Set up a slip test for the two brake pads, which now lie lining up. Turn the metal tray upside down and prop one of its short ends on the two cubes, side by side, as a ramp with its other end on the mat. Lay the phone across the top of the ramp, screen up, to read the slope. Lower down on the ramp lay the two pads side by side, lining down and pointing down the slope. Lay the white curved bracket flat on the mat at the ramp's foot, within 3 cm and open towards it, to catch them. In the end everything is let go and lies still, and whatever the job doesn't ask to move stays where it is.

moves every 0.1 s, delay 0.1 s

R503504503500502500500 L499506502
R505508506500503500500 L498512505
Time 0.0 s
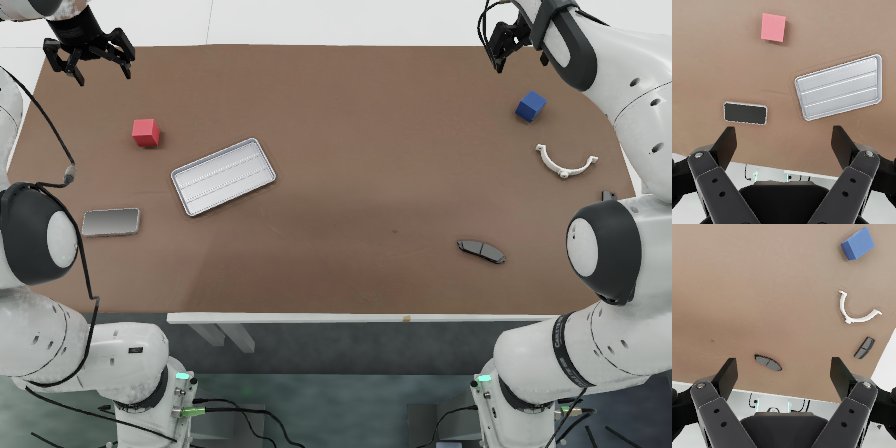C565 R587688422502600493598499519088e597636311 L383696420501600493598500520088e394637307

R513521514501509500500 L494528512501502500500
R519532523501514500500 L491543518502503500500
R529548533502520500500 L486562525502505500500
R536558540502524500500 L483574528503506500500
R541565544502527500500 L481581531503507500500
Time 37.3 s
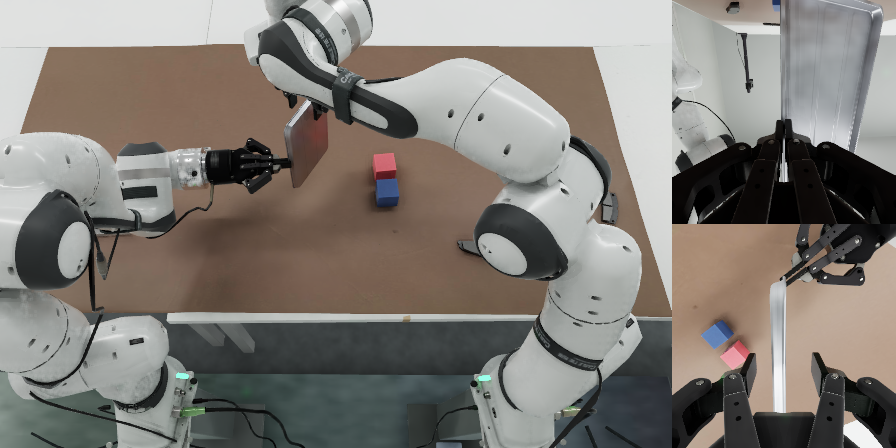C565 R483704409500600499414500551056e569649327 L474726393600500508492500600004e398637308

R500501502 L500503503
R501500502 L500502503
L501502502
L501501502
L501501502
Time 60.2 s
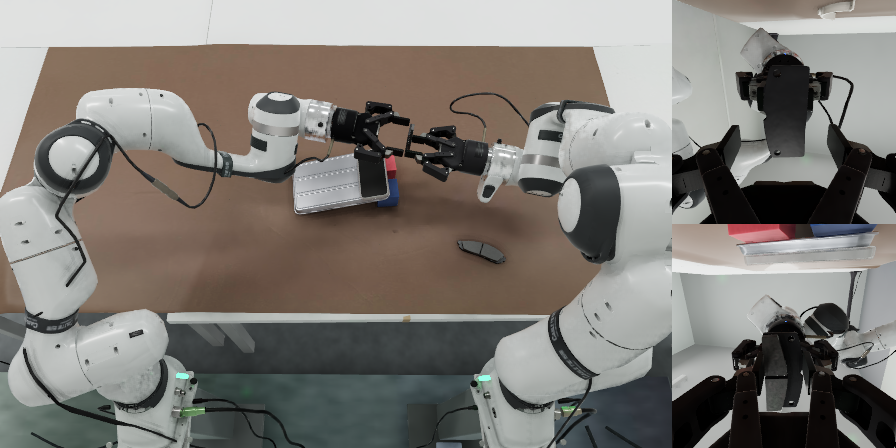C565 R538734410402500521479499402039e599640323 L540727410598501480520500598081e387680361

L501497500
L500497499
R500498498 L499498498
R500498498 L499499498
R500498498 L498501499
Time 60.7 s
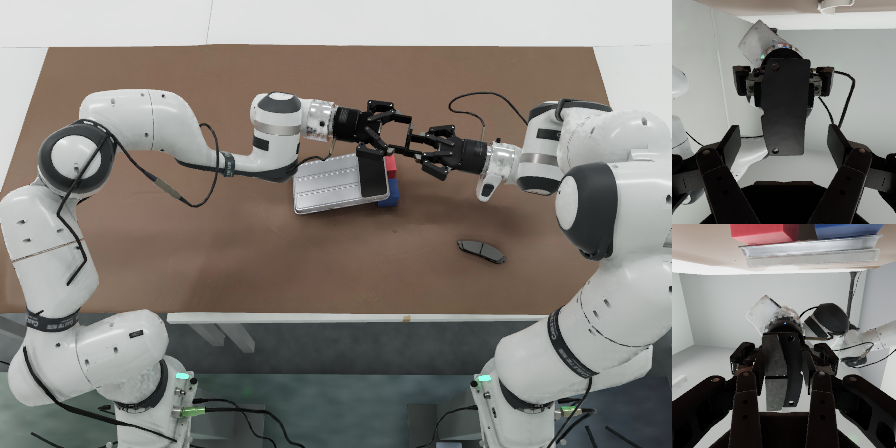C565 R537735411402500521479499402039e599640324 L541726411598499480520501598081e388682362

R500498498 L498501499
R500498498 L498501499
R500498498 L498501499
R500499498 L498501499
R500499498 L498501499
R501499498 L498501499
R501499498 L498501499
R501499498 L498501498
R501499498 L499501498
R501499498 L499501498
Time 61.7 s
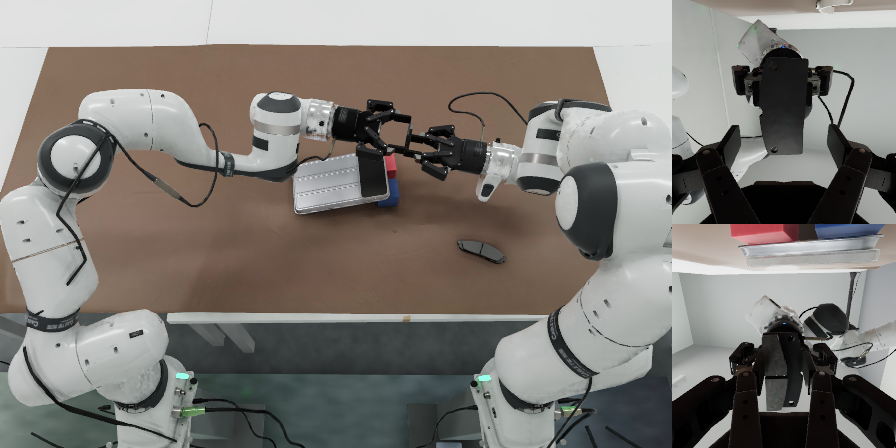C565 R537735411402500521479500402039e599640324 L540726411598499480520500598081e387682362

R501499498
R501499498
hold
hold
hold
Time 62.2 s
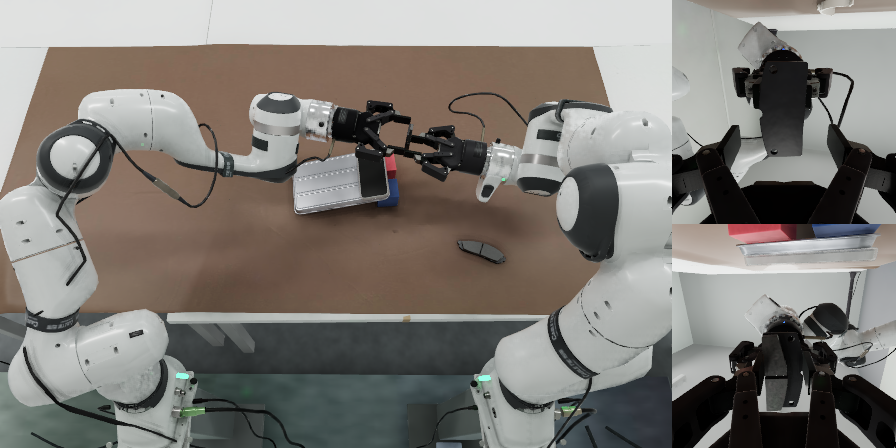C565 R537734410402500521479500402039e599640323 L540726411598500480520500598081e387681362

hold
hold
hold
hold
L500501500499500500460
L500501500500500500460
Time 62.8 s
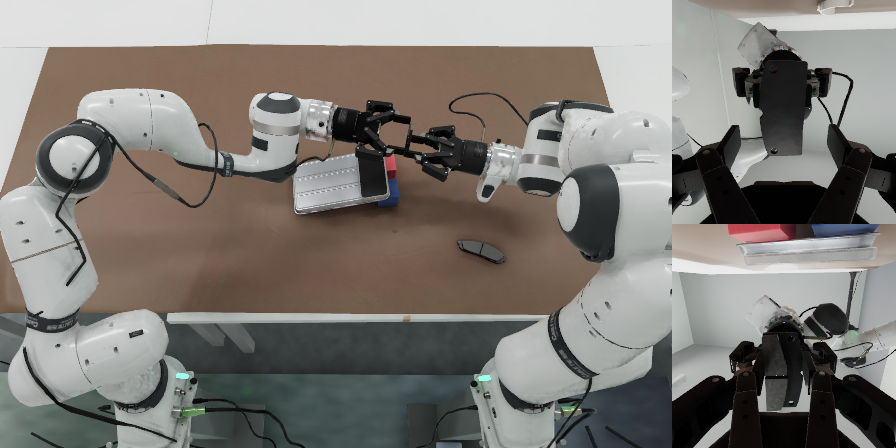C565 R537734410402500521479500402039e599640323 L540726411598500480520500598081e387681361

L500501500500501500460
L500500500500501500460
L500500500500501500460
L500500501500500500462
L500500501500500500462
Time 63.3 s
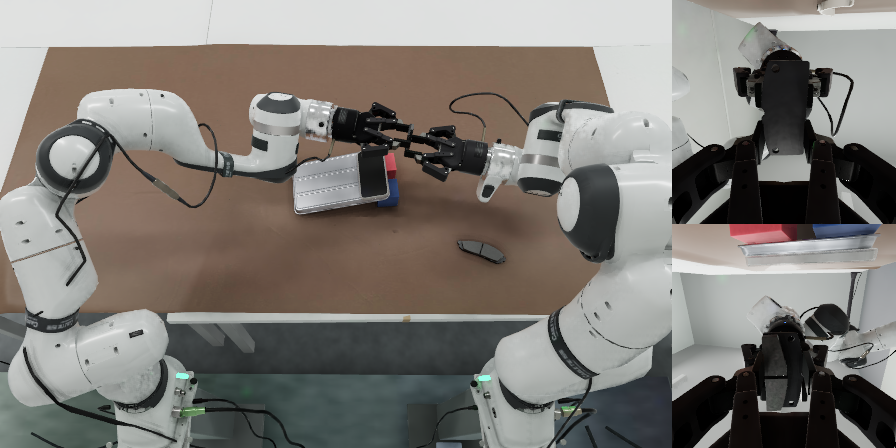C565 R537734410402500521479500402039e599640323 L540726410598500480520500598038e387681361

L500500501500500500462
hold
hold
R499500500500499500526
R499500500500499500526
R499500500500499500526
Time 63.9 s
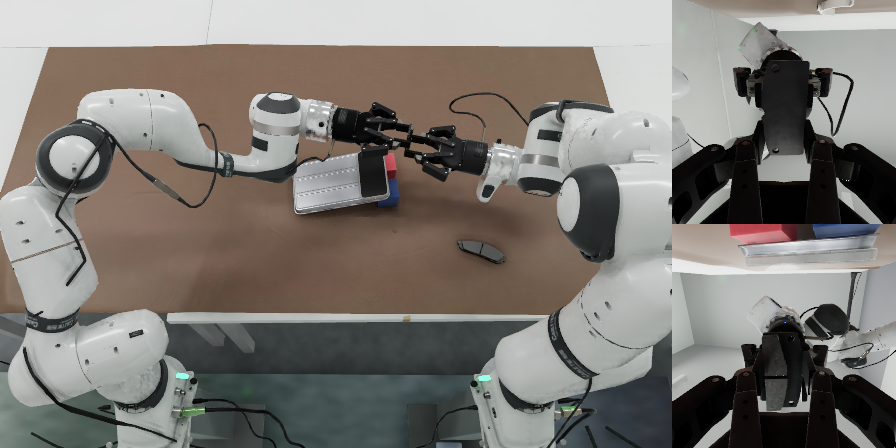C565 R537734410402500521479500402046e599640323 L540726410598500480520500598038e387681361

R499500500500499500519
R506500499500499500507 L495498501
R513500497 L489497501500501501490
R525501493502499498500 L475504503501499508490
R537502489504498497500 L462510503501498516490
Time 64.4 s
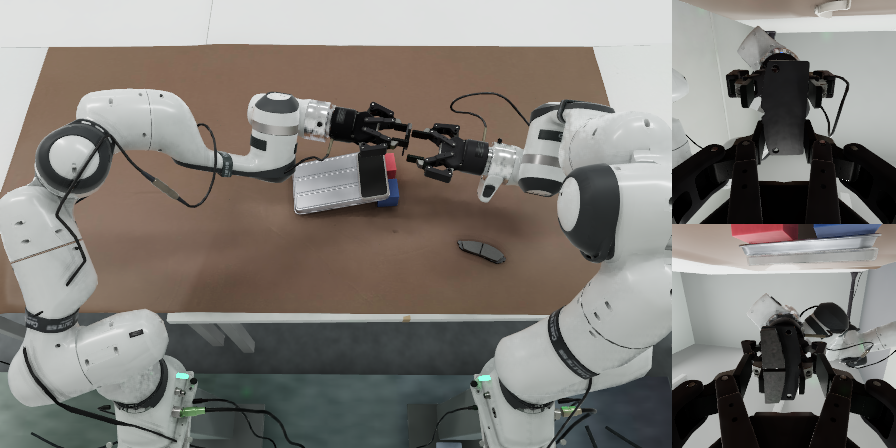C565 R539734410402501521479500402065e599640322 L538727412598501481519500598038e387677359

R541505482514495489500 L449522499501496531490
R540508476524492482500 L441531496502495543490
R532511472533489474500 L438539493503493554490
R525513470539487468500 L438542493504491560490
R520514468542485466500 L438542494506489563490
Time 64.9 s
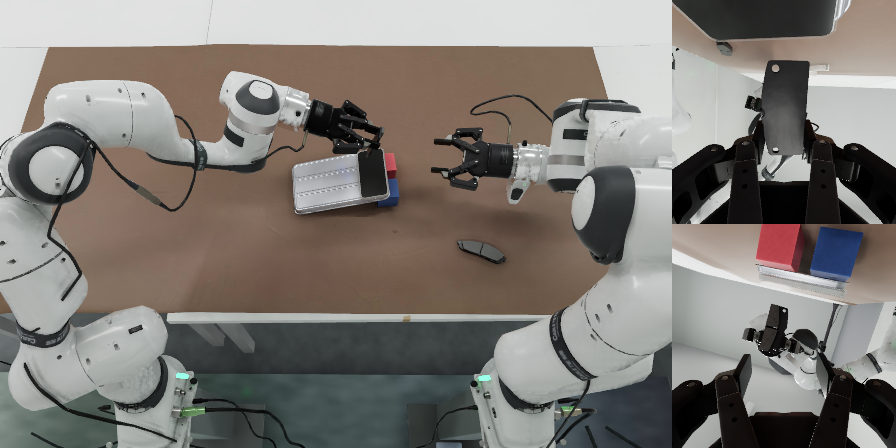C565 R552738405402515515490528405065e602638318 L521736414591538485514506599038e388662348

R519513466543483465500 L440540496507488563490
R518514465543480466500 L446538498508488557490
R517515464542477466500 L451539498507489551490
R517515464540473467500 L463542497504492538490
R517516465539470467500 L474546498501494528490
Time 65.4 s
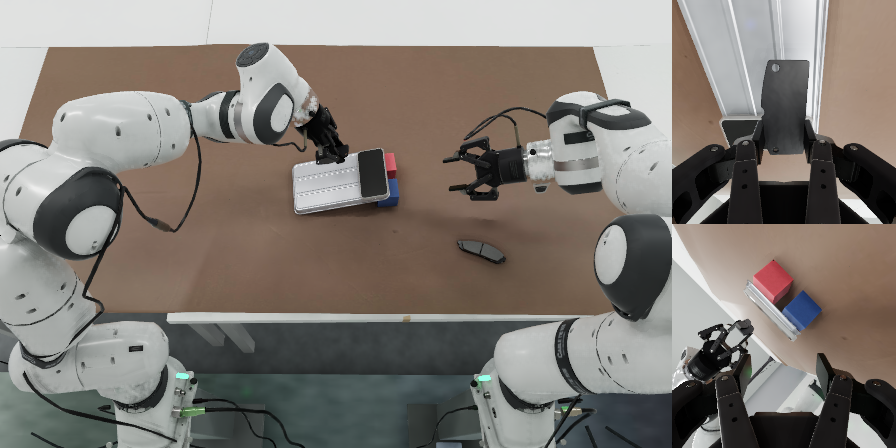C565 R560744395414550510533570436065e603634299 L500750413540592500496502600038e406645327

R517516466536467468500 L487541499500497517490
R517516466534464468500 L497536499499499509490
R518516466531460469500 L505531500499501504490
R518515466528458470500 L508527500
R519515467525455471500 L509521501
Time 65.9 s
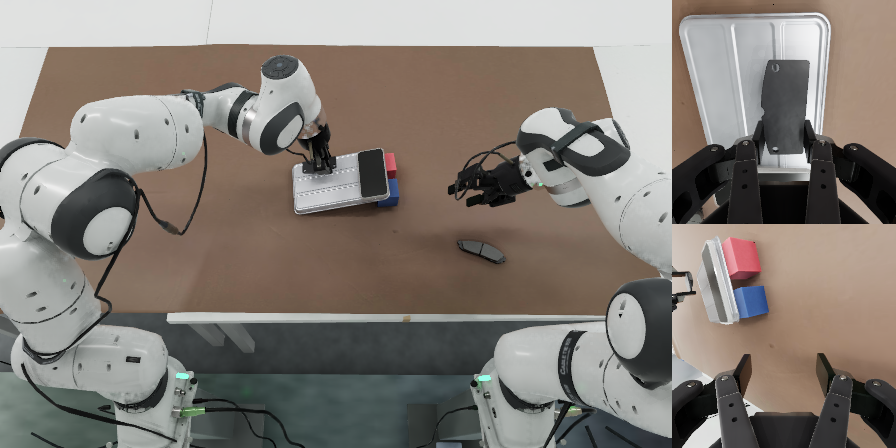C565 R568751383440580504580560501065e603634281 L493761413521598502492500600038e409647329

R519515468522454472500 L510516502
R519516468518452472500 L510513502
R519516468516451472500 L510511502
R519516469513450473500 L510511502
R519517470511449473500 L509511502
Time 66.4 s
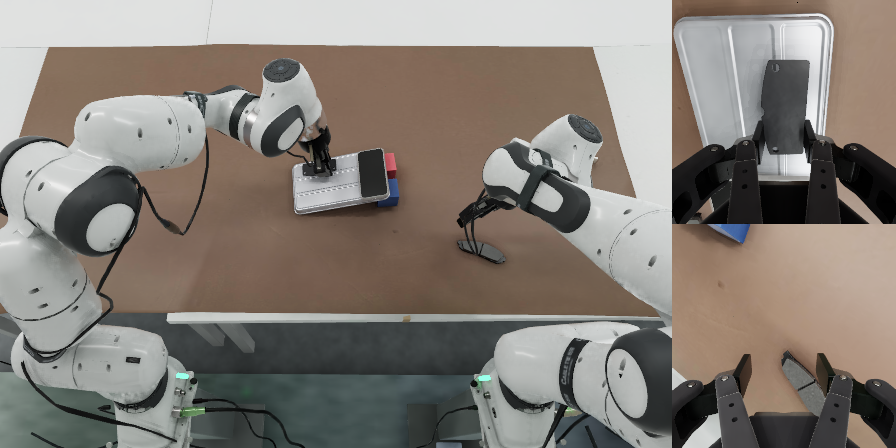C565 R575756373470595497578526557065e601636272 L493763413521598502492500600038e410648330

R517521474509455477500 L509510501
R515525477507461480500 L506507501
R511526484505473487500 L503504502
R508524489503483492500
R505515494502491496500 L499498501
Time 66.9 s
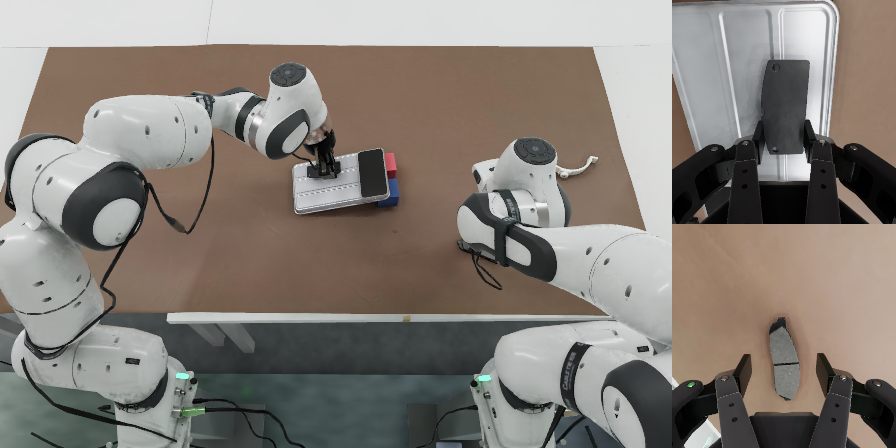C565 R580766365498600499543502590065e599637267 L496766413521598501493500600038e411649333

R503509497501494497500 L499497499
R502504499500496498500 L499498498
R501503500500497499500 L498498498
R501502500500497499500 L498498498
R501502500500497499500 L498498498
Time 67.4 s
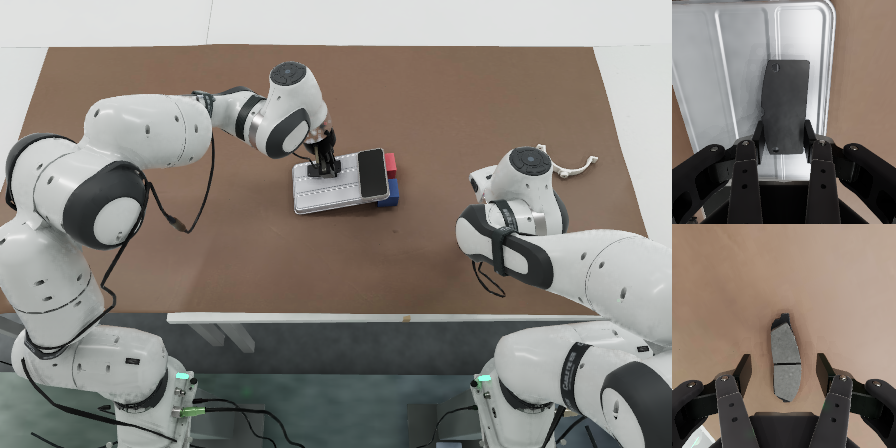C565 R581767364499600500541500591065e599637267 L496766414521598501493500600038e411650333

R500503500 L498499498
R500502500 L498499498
R499502500 L498499498
L498499498
L498499498
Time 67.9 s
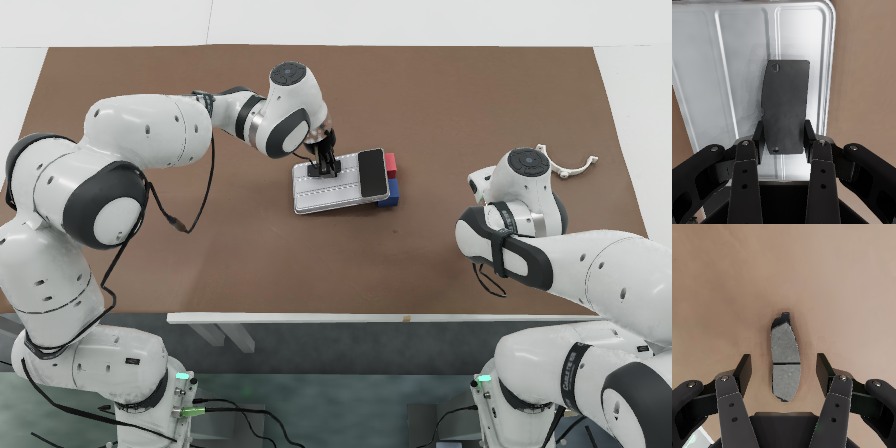C565 R581767364500600500538500592065e599637267 L496765414521598502493500600038e411650333

L498499498
L498499498
L498499497
L498500497
L499500498
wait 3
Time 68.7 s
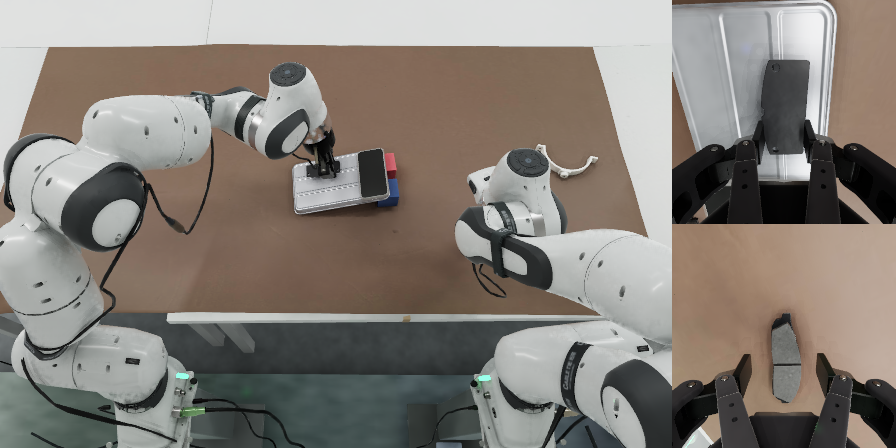C565 R581768364500600500538500592065e599637268 L495765413521598502493500600038e410649332

hold
hold
R500503501 L500500500499499500514
R500507501 L500500500499499500514
R500512501500499500500 L500500500499500500514
R500516500 L501500501500500500509
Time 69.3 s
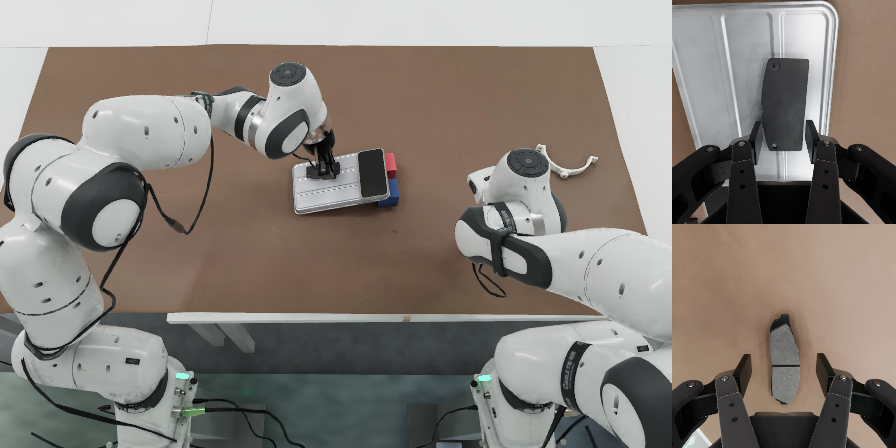C565 R581769365499600501538500592065e599636269 L495765413520598502492500600048e410649332

R501518499499498500500
R501518498
R501513497
R501508497
R501503497
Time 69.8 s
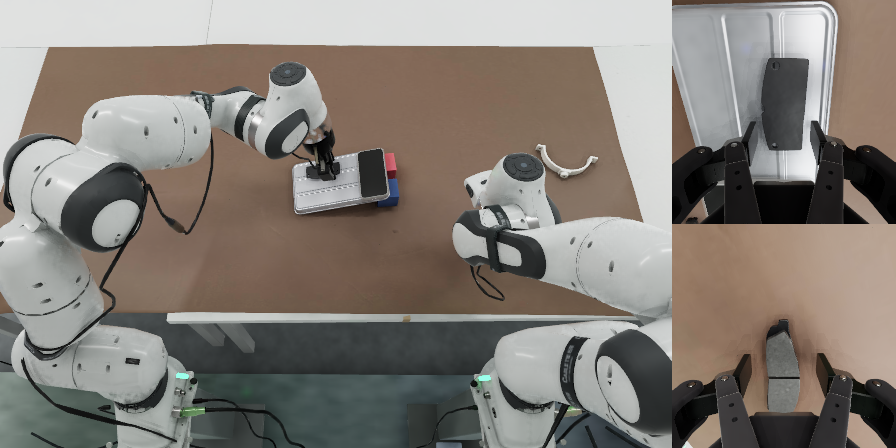C565 R581774365499600499537501593065e598635275 L495765413520598502492500600052e410649332

R501501498
hold
hold
R501500498501499500460
R501500498501500500460
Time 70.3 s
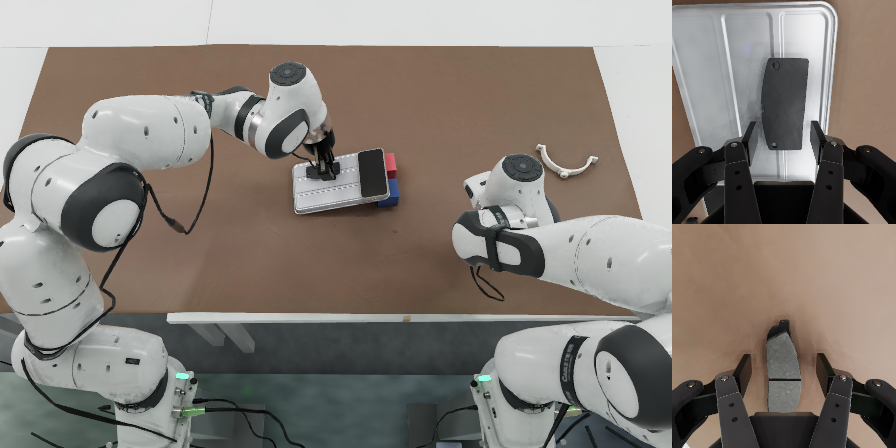C565 R581774365499600499537501593063e598635276 L495765413520598502492500600052e410649332

R501499499500500500460
R501498499500500500460
R500498500500500500467 L499497501
R500498499500500500467 L498493501
R500491500500500500467 L498487500500500498500
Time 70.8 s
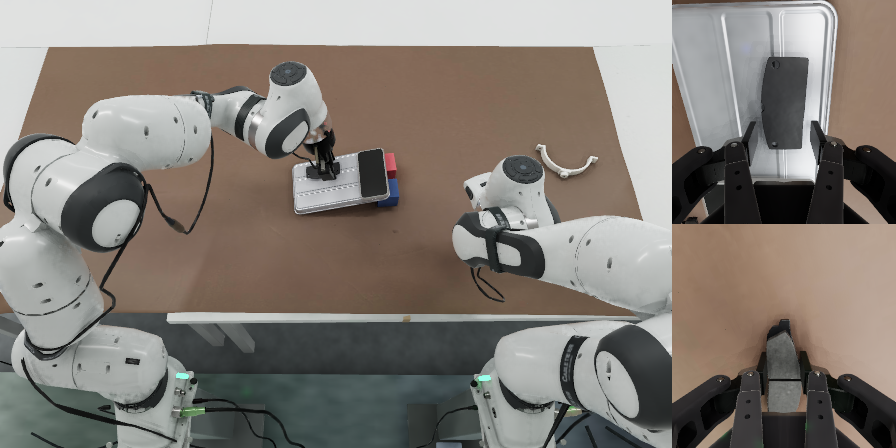C565 R581775365499600500536501593033e598635276 L495765413520598502492500600052e410649332

R500484500 L498483498
R495472502499507503490 L498477495499501494500
R490461505498513507490 L497472492499502492500
R478456511496527514490 L498469489499503487524
R467457514494538521490 L498469486500504483524
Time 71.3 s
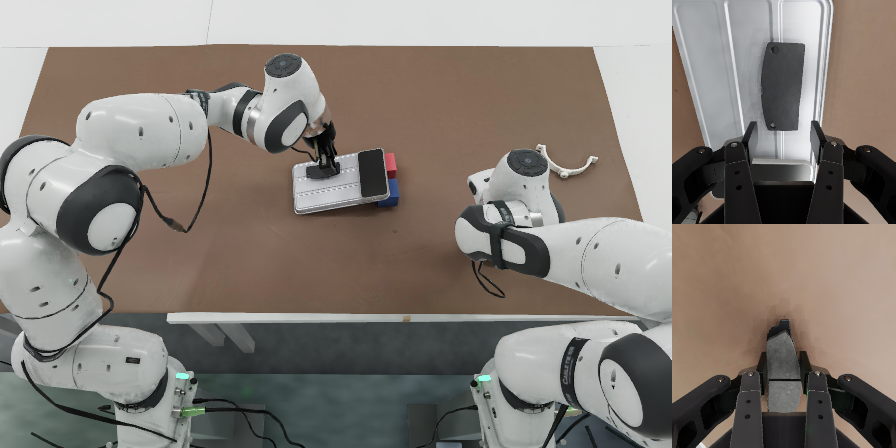C565 R580769365495600497545505589033e600635273 L498758414528596500492502600054e409647329

R460463516491547525490 L499471482501505479523
R457468517489551528490 L500473482502504477510
R455471519485552528490 L500478482503504476500
R454472520482551529490 L500481483504503476500
R453473521478550529490 L500483484504503476500
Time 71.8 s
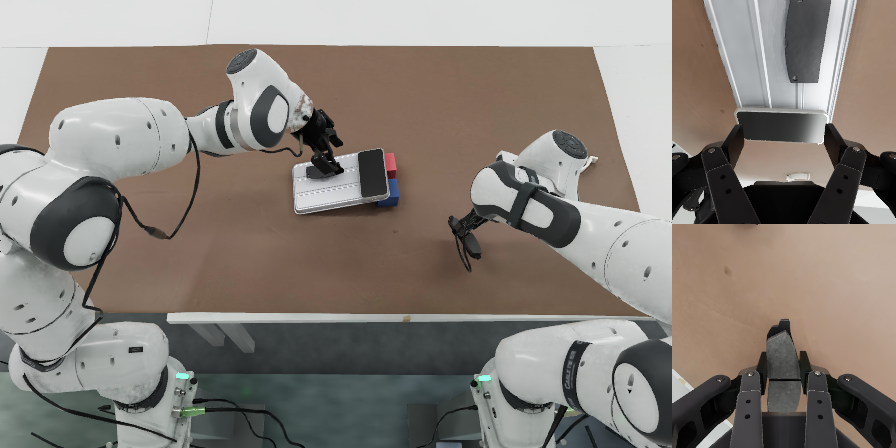C565 R568760370464593498580532552033e603636271 L502747408554584495498507600076e406643323

R453474523474549530490 L500484486504502477500
R454476524469546531490 L500485486503502477500
R455477526466544532490 L500485485503502476500
R456478528462540532490 L501484485503503476500
R456479530459537532490 L501485485503502476500
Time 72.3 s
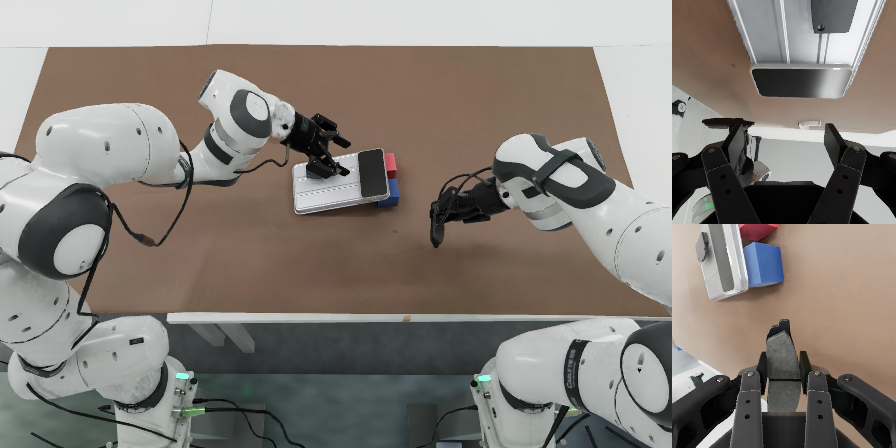C565 R551750375429570503568570480033e605635277 L508739403581558493504507600076e403641320

R456478531456532532490 L502485485503502476500
R456478532454529532490 L503485486502501475500
R456478533452526532490 L506486486502501475500
R457479534451524532490 L509487487502501475500
R458480534450521533490 L513489489501501475500
